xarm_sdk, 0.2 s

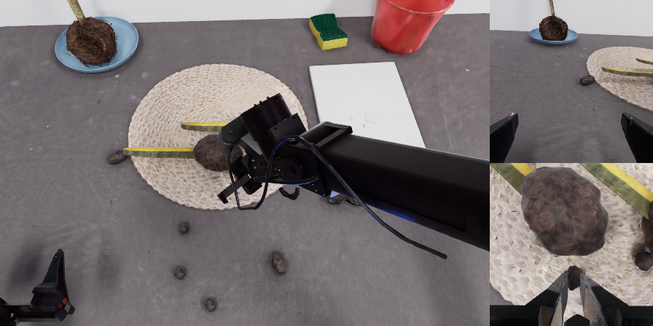R 412 -13 47, 43 35 -83, 64 -76 1, 11. L 235 295 113, 97 -5 -24, -4 -100 6, 92. Camera 75 -4 602, 53 -1 -84, -3 -100 0
right.set_servo_cartesian([412.4, -13.2, 46.9, 179.4, -33.9, 40.5])
right.set_gripper_position(99)
left.set_servo_cartesian([235.5, 294.5, 112.8, 166.9, -75.8, 10.6])
left.set_gripper_position(847)

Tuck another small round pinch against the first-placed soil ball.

right.set_servo_cartesian([421.6, -8.4, 38.3, 179.9, -34.1, 42.8])
right.set_gripper_position(60)
left.set_servo_cartesian([235.5, 294.6, 113.0, 166.9, -75.8, 10.6])
